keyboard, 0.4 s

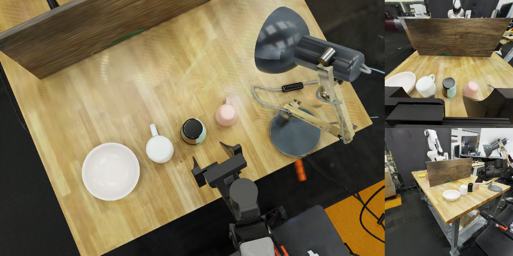R 41 997 86, -45 35 82, 88 1 48, 74. Camera 1135, 0 99 15, 100 0 0

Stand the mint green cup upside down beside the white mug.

esc
